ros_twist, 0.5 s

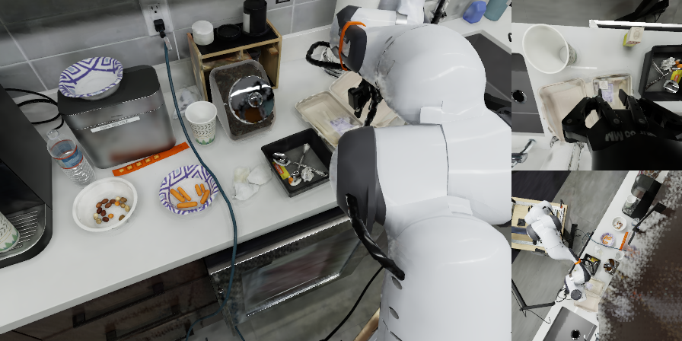R 438 -573 122, -3 -2 -100, 33 94 -2, 45. Camera 166 107 758, 42 -41 -81, -69 -72 0

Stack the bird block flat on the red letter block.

twist: {linear: {x: 0.001, y: -0.001, z: 0.001}, angular: {x: 0.01, y: -0.01, z: 0.02}}
gripper: {position: 0.045}
